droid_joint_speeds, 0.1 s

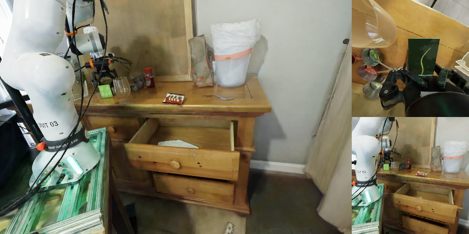R joints 42 28 38 -113 -25 133 20, 124 595 47, -1 0 -100, -97 24 0, 87. Camera 224 -584 354, 24 85 -47, 94 -32 -11

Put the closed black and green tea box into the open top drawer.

[0.00, 0.01, 0.01, 0.00, -0.01, 0.00, 0.01, 0.00]
